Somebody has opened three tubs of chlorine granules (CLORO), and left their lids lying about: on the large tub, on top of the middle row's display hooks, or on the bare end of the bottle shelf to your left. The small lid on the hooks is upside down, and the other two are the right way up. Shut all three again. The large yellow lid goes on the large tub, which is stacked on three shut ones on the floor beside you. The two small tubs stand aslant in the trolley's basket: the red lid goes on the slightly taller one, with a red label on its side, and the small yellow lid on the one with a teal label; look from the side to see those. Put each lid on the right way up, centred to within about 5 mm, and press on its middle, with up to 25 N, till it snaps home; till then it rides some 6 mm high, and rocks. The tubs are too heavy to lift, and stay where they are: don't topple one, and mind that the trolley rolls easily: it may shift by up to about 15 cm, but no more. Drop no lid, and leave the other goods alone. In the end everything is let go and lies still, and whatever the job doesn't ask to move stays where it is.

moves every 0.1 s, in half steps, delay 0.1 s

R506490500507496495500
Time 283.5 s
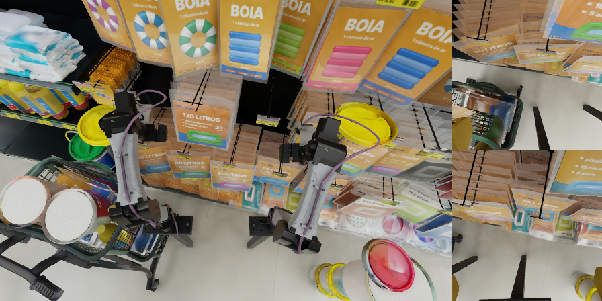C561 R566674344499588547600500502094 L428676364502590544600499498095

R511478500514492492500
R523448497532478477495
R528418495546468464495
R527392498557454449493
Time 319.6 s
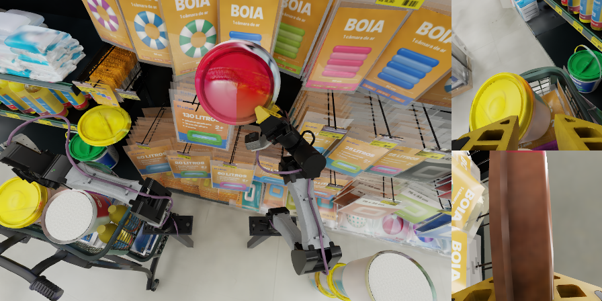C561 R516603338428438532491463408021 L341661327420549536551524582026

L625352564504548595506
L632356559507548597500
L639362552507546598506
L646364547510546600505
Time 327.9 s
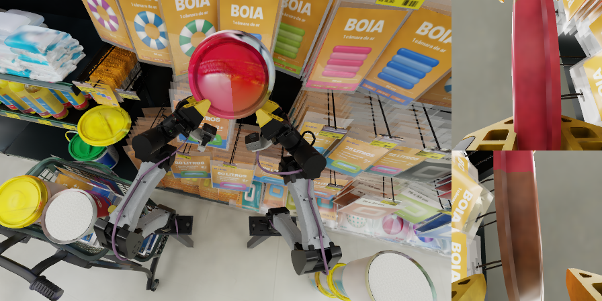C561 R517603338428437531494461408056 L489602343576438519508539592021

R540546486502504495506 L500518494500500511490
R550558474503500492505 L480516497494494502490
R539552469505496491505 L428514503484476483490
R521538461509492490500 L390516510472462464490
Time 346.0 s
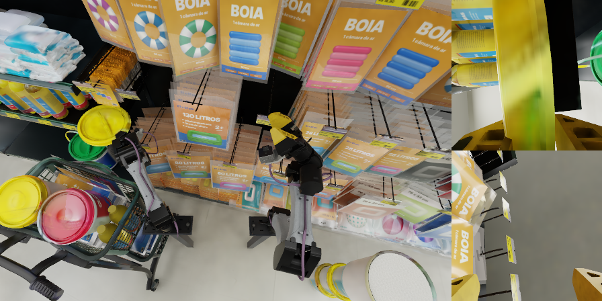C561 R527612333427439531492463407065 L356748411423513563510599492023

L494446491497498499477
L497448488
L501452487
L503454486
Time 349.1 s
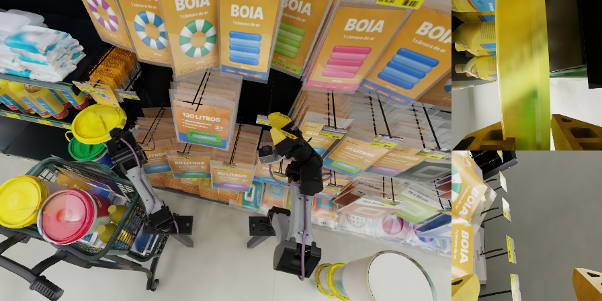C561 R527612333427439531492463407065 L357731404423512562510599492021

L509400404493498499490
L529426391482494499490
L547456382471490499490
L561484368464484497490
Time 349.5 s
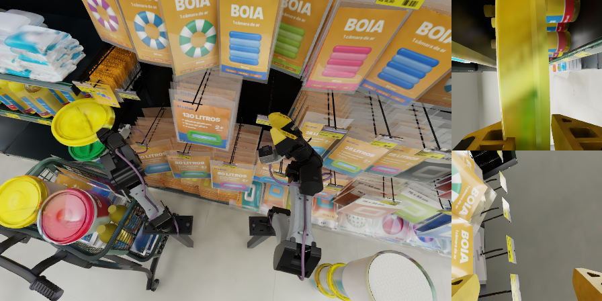C561 R527612333427439531492463407065 L358707386420506560505600497021

L562500359461478499490
L560494355467474505490
L559486358473474509490
L552454384492482516490
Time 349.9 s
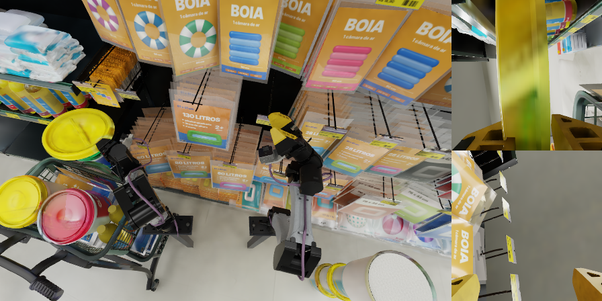C561 R527612333427439531492463407065 L368697366415506553500599490021

L548426410506488521490
L547404446521500526490
L551394471528510527490
L562394488531522529490
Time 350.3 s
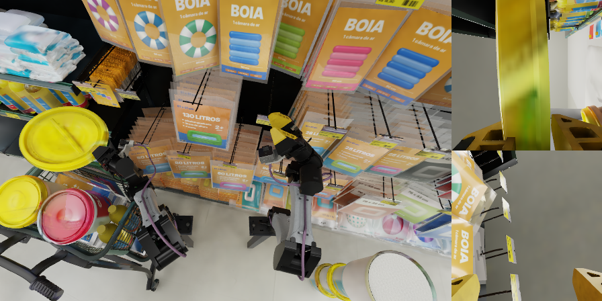C561 R527612333427439531492463407065 L377676347412482545482598503021

L575384498536530531490
L594374499540540536490
L607366498542548541490
L618364493541554544490
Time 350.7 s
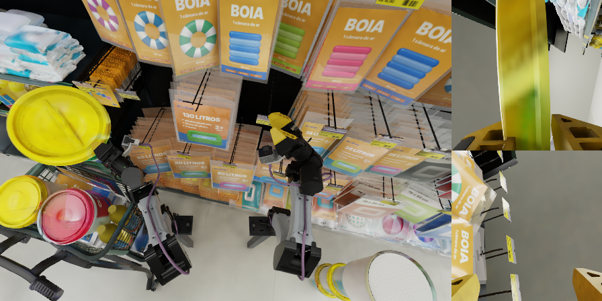C561 R527612333427439531492463407065 L389657344424458549467590528021

L628364491540558546490
L639370496535562549490
L643382501527564552490
R493490492503496501500 L644388504520564555490
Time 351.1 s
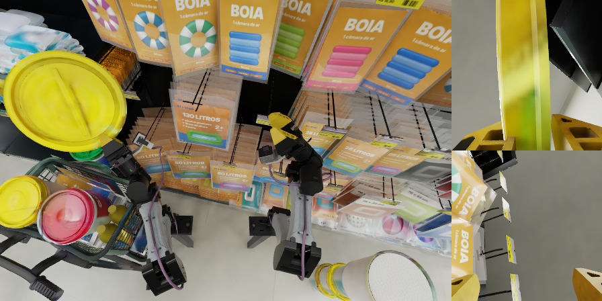C561 R527612333427439531492463407065 L406637340448431551460572556021

R484478483504492500500 L647390506514562557490
R468450463508482499500 L650394515509562559490
R453426443514474498500 L649404528503562561490
R459430446513476499500 L652422545496560564490
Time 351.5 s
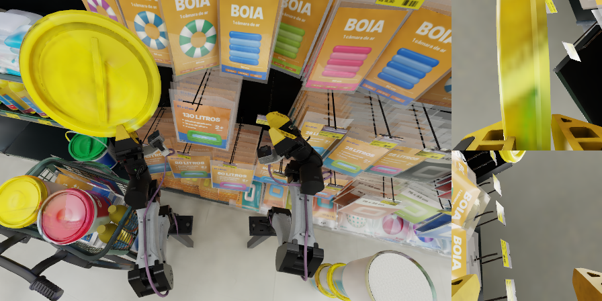C561 R525610331426439528495464407065 L430615334488412547465547581021

R471448464506482500500 L656438556490558567490
R487476494498492501500 L652458555485556564490
R493490505 L646474553484552562490
R498498512 L612496554481538549490
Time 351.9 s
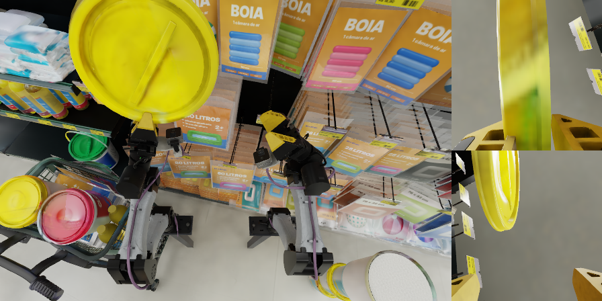C561 R519600322423438513507471405065 L456597331537412531483526595021

R499498509 L585510561478526537490
R498496505 L549524569472512522490
R500496504 L529526572470504512490
R499496503 L516524571470502506490
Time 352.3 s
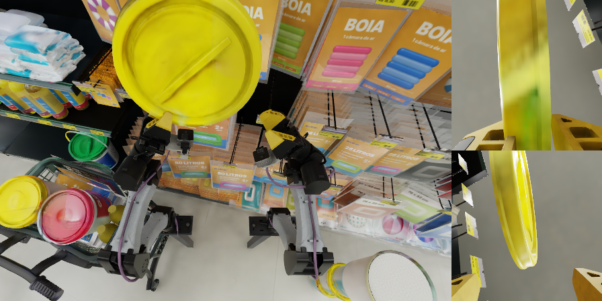C561 R519600323423438514507470405065 L468595329556420521491520598021

L511520569471500503490
L509520570472500500490
R500498496 L507518571472500500490
L506518564472500500490
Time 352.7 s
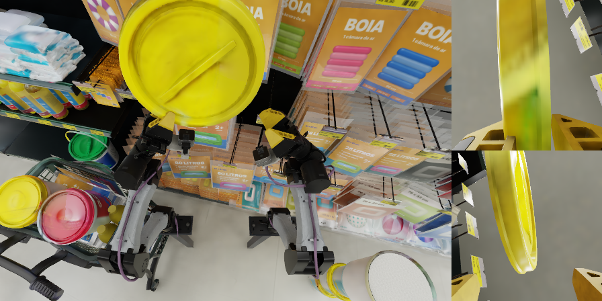C561 R519600323423438514507469405065 L469596331558421522492521597021

L504514552476498499490
L499508530484498498490
L497502514490498497490
L495498504
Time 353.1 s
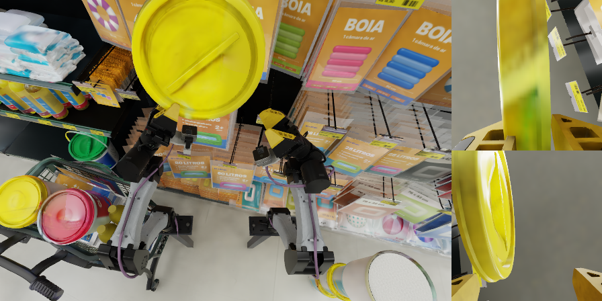C561 R519600323423438514507469405065 L470598338559425530491532594021

L496496500
L495496493
L497496493
L499496492
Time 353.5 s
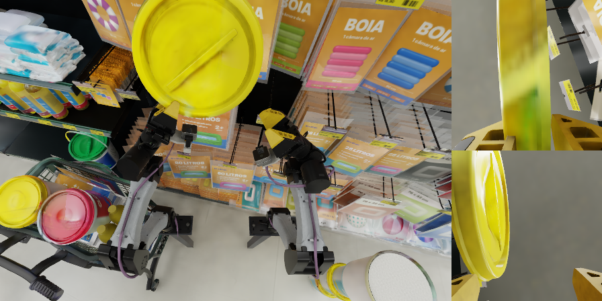C561 R519600323423438514507469405065 L470598340558425533491534593021

L500498496
L500498496
L500498496
L500498496
hold
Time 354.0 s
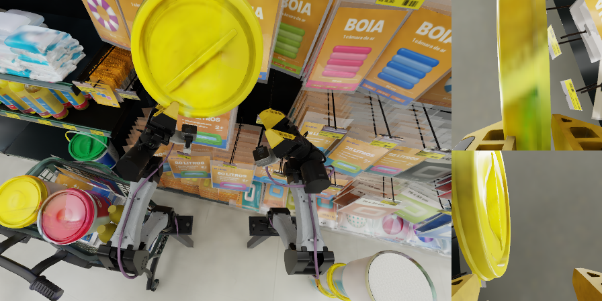C561 R519600323423438514507470405065 L470598339558425532491534594021

hold
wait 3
R495500509
R490500519
R478500548
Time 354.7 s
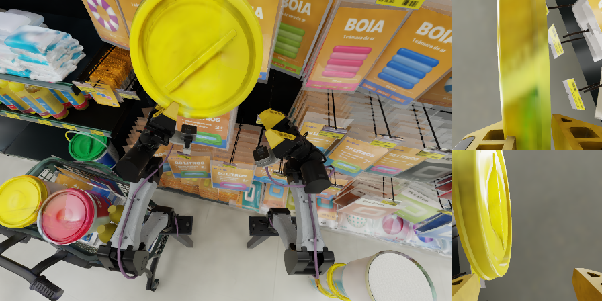C561 R519600323423438513508470405065 L470598338558425532491533594021

R470500577
R460496594496504500500
R454492594494506500500
R449478566497508499500
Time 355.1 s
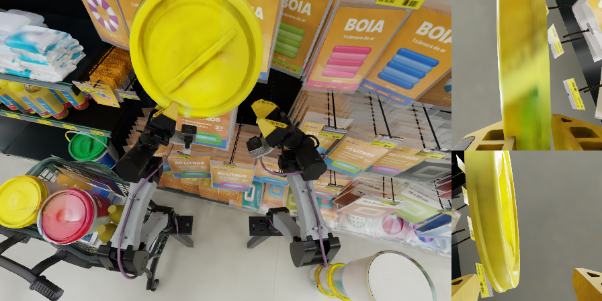C561 R514599331423438511511469405065 L470598338558425532491533594021

R447464541500508500500
R457466526502510499495
R466472518502510499495
R478492526499510498491
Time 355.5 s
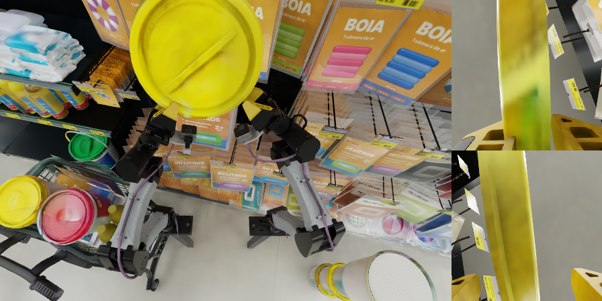C561 R506593337423437511512469406062 L470598338558425532491533594021

R483504528497508499494
R487506522499506498487
R490502513501504497490
R494500507502504499473
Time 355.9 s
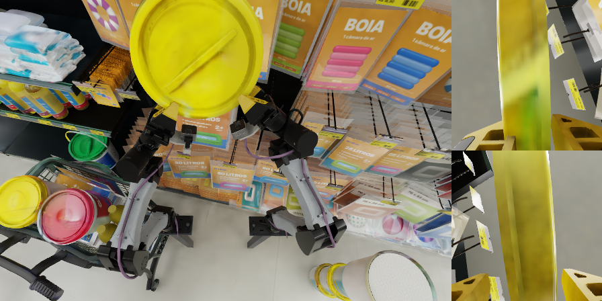C561 R504593340423438515509467406047 L470598338558425532491533594021

R497500503504502499478
R498502501504502499466
R498502501504500499476
R498502501502500499480
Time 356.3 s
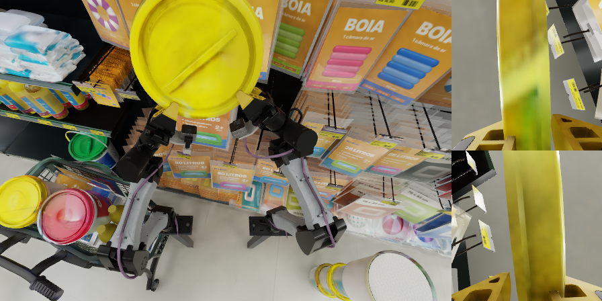C561 R504593340423438516508467406021 L470598338558425532491533594021

R498504501502500499480
R498504501502500499480
hold
hold
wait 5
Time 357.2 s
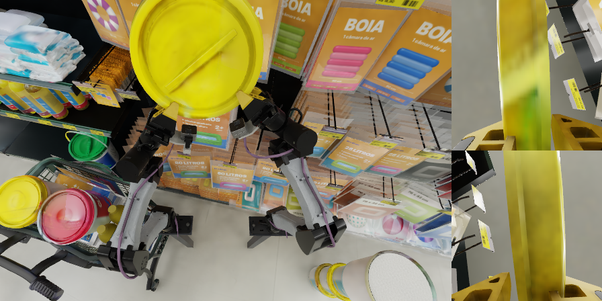C561 R504593340423438515508467406021 L470598338558425532491533594021

hold
hold
hold
hold
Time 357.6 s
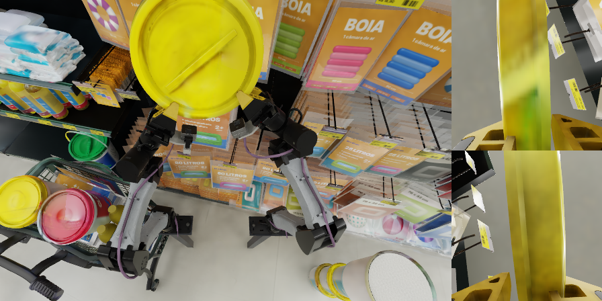C561 R504593340424437515508468406021 L470598338558425531491532594021

hold
L499502503500500500522
L498502501500500500522
L498504501500500500533
R503494497 L500506500498502501516
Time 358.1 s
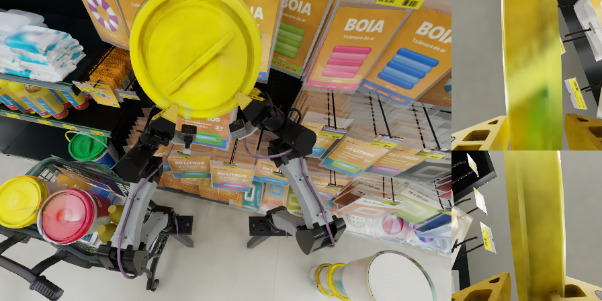C561 R503594341423439515508467406021 L470597338557424531491532594044

R506488493 L493516499498502501510
R506488493 L487526494
R524488490504508509490 L471550488496502501508
R543488489504514516490 L461572479495506504507
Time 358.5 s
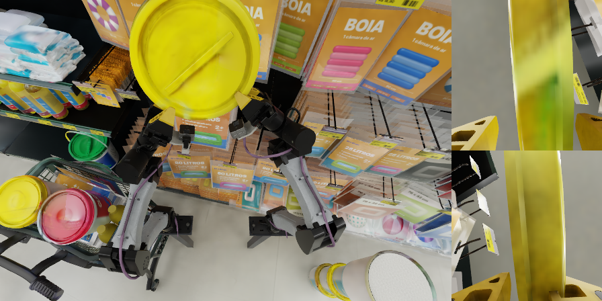C561 R503595341422439516508466406021 L468597337556423531490531595056

R589494481505528535490 L467570477495508504506
R632494475506542552490 L480558471498514505500
R664498462510550567490 L500536472499516507500
R677496448514552576490 L509524479499514507500
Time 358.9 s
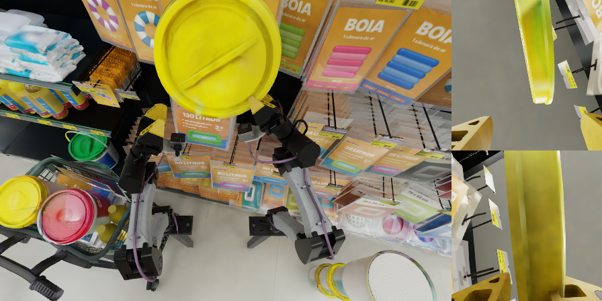C561 R515598341433431527497467406021 L460606335554422533487531594064

R683504439520550581490 L511520489496512506500
R682514438520548582490 L509520501493508505500
R680526438523546584490 L507522506491506506500
R677536435525546583490 L506522510489504504500
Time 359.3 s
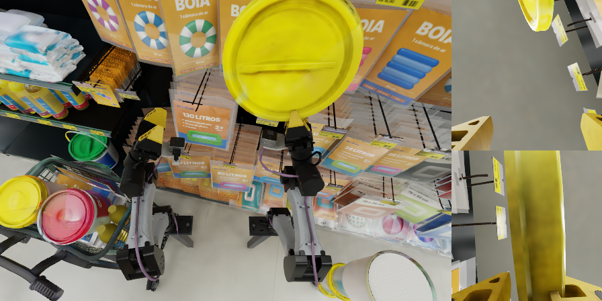C561 R541600333472411535478470407021 L460606332556422528491528596064

R673550441521546580490 L506518510491504504500
R669560438522546577490 L503510507493502503500
R662572437524546575490 L501506508494500502500
R655582440523546573490 L499504509
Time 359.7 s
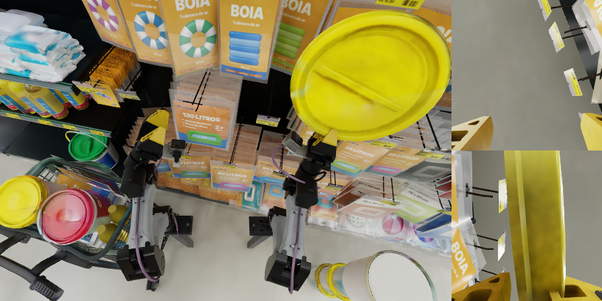C561 R567609325517406528462467413021 L461608332558424529492530595064

R647592443519546570490 L499502507
R639598444518546566490 L499502503
R632606447514548561490 L499500503
R629614457509546561490
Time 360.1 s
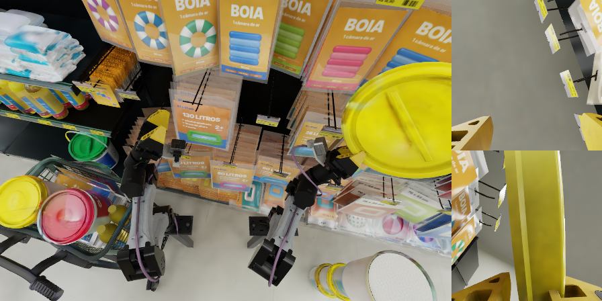C561 R591623317556418509451458424021 L461609333558425531492532594064

R625624463503546561490
R621628464501544560490
R612632461500544558490
R606634457499544556490
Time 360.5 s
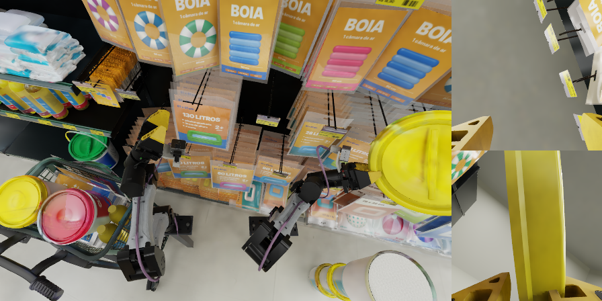C561 R611642310580441488448441439021 L461609334558425531492532594064

R598636454498544555490
R592634450499546552490
R584636447499546550490
R577632441500546548490
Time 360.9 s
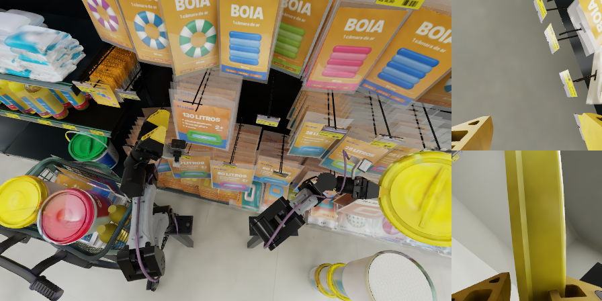C561 R630666304589471466458420458021 L461609334558425531491532594064

R572624437500548543490
R569616436500548539490
R568612438499548535490
R564614435498548533490
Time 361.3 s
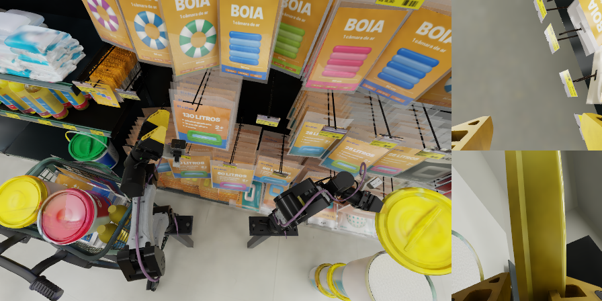C561 R641688295583493445474407473021 L461609334558425531491532594064

R560620435496548534490
R555624433494548533490
R542616438492542529490
R531608442493538526490
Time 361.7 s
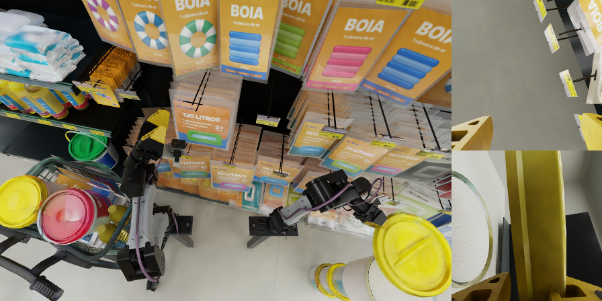C561 R653714283564509423497401486021 L461609334558425531491532594064

R517576457496530517490
R511548468499522507490
R503520481499514498490
R502508488501510493490
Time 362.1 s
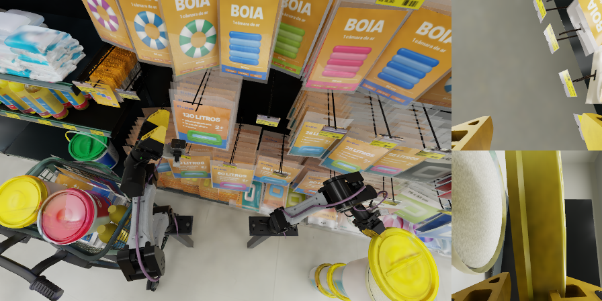C561 R656727277551513415510401490021 L461609334558425531491532594064

R501500493501506493490
R503496492503506490490
R501496493503504492490
R501496493503504492490
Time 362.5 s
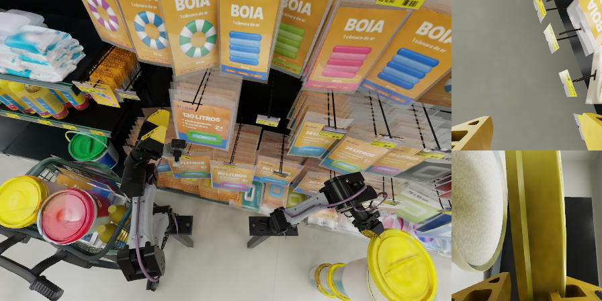C561 R656728277550513414510401491021 L461609334558425531491532594064

R502498495501504493490
R503498497502504495490
hold
hold
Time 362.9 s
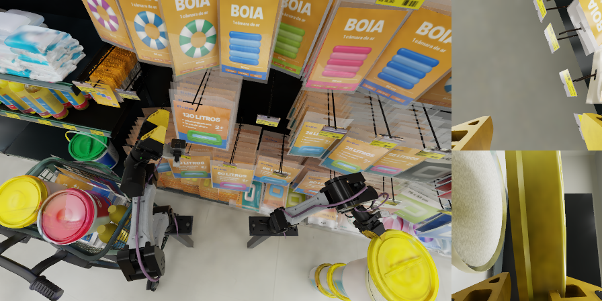C561 R656728276549513413507401490021 L461609334558425531491532594064

hold
hold
hold
hold
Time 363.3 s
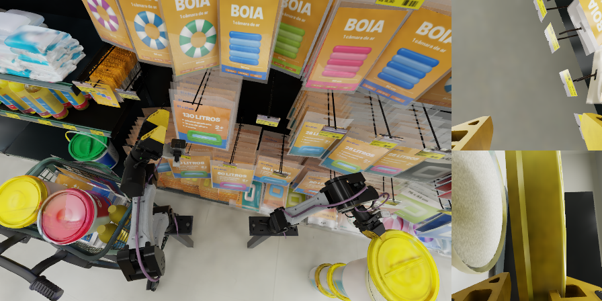C561 R656728276548513413506401489021 L461609334558425531491532594064

hold
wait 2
R504504494
R507510486
R518528469
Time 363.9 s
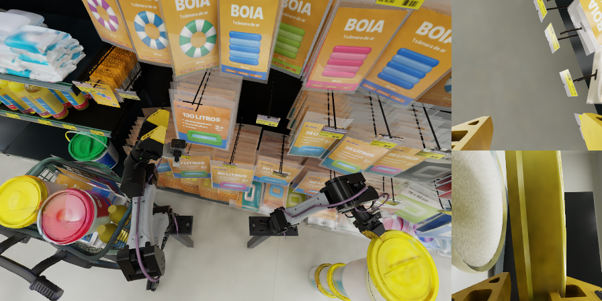C561 R656728275548513413507401489021 L461609334558425531491532594064

R528542458
R540552449499494498490
R546550449501490497490
R549538456501488493490
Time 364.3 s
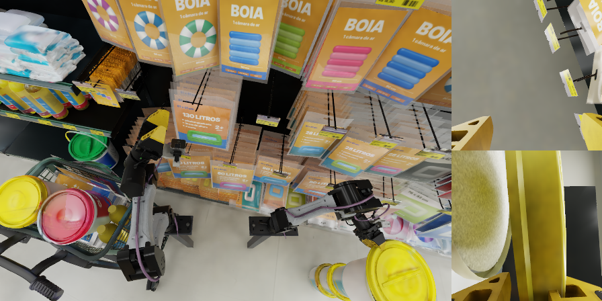C561 R658736266544513411509401490021 L461609334558425531491532594064

R550528463501488493490
R543516478501486491490
R535510490501486493490
R524504501500488496490
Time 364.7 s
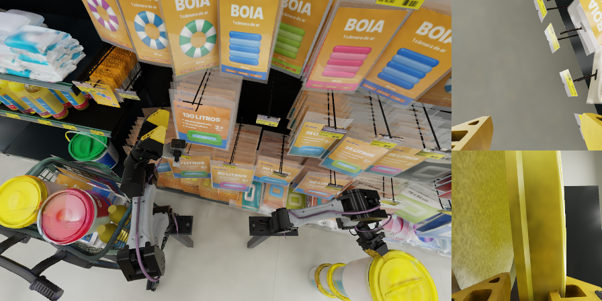C561 R662743259544513411508401489021 L461609334558425531491532594064

R520498507500490496490
R516496508500490496490
R512498508500490496490
R512500508499490498490
